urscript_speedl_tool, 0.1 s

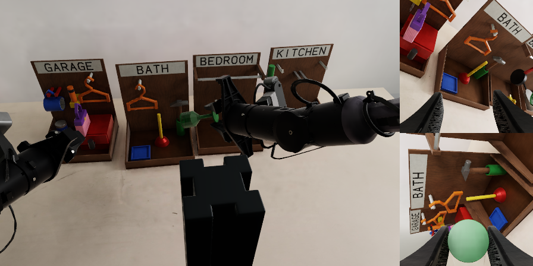R 31 376 493, -52 45 72, 31 89 -32, 34. L -243 376 402, 22 34 91, 74 -67 7, 46. Camera 579, 0 65 76, 100 0 0

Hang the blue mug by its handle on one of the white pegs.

speedl(in_tool([0.248, 0.079, 0.051, -0.51, 0.26, -0.92]), a=5) # right
rq_move(197) # right
speedl(in_tool([0.040, -0.137, -0.030, 0.40, 0.20, 1.05]), a=5) # left
rq_move(141) # left
